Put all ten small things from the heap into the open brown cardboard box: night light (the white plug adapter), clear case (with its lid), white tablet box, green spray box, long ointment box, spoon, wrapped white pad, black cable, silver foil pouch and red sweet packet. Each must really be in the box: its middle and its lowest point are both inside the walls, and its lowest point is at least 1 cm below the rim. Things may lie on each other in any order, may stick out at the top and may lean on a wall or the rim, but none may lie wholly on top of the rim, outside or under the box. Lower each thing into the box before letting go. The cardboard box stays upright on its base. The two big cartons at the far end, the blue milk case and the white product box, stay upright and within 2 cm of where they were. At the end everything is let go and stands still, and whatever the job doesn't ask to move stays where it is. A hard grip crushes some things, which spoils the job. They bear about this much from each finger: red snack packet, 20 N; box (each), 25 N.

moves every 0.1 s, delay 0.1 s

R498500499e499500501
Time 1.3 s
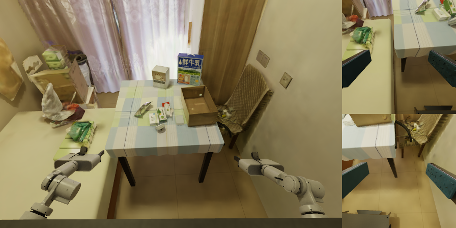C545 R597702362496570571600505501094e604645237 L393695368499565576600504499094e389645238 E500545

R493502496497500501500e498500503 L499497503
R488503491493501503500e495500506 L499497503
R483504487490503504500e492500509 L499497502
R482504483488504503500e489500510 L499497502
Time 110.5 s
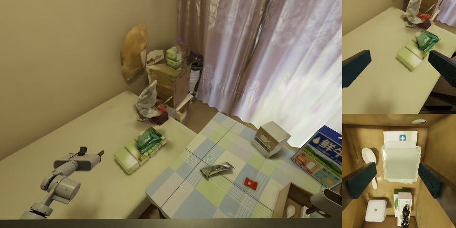C544 R664704306499600502579502439068e627630251 L394684373497565576600504500094e392633243 E500545

R459418583511500504500e504487552
R462421567510499503500e504484548
R476445541506499501500e503488532
R491477516e501494514
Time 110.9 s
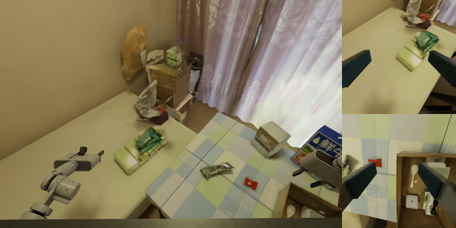C544 R648675336494599516579514441068e628626268 L394684372497565576600504501094e392633243 E500545

R499495503
hold
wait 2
R497503502e498500500
R491514509499500501500e494500503
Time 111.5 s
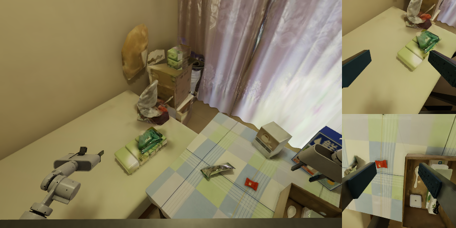C544 R647671338494598516579515441068e628624271 L394684373497565576600504500094e392633243 E500545

R483528515497501502500e489500507
R474539520496501502500e485500510
R466548521495499502500e482499512
R461554518495498500500e480498513
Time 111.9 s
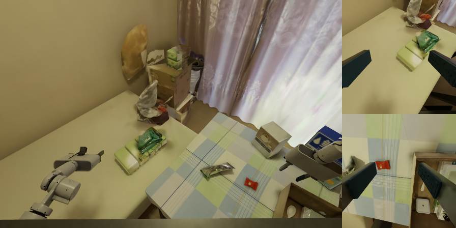C544 R639685344492599511578513439068e623624274 L394684373497565576600504500094e392633243 E500545

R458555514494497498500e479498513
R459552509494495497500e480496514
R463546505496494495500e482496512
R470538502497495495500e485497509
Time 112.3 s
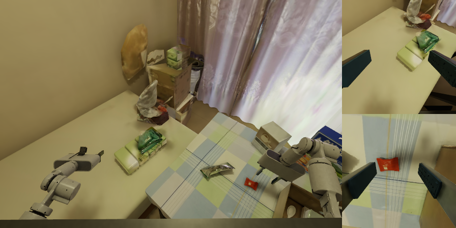C544 R622708349495600503582506443068e615623280 L394684373497565576600504500094e392633243 E500545

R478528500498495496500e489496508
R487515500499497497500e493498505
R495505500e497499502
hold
